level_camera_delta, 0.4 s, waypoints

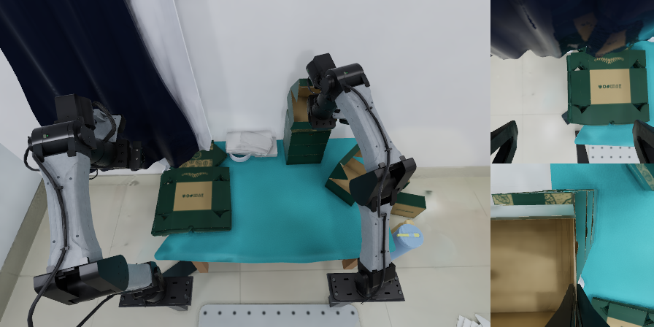R 201 644 568, -3 95 31, 4 31 -95, 2. L -332 585 402, 1 89 45, 100 -2 2, 98. Camera 903, -2 84 55, 100 2 0

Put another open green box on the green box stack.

R505519507497502496498 L500500500
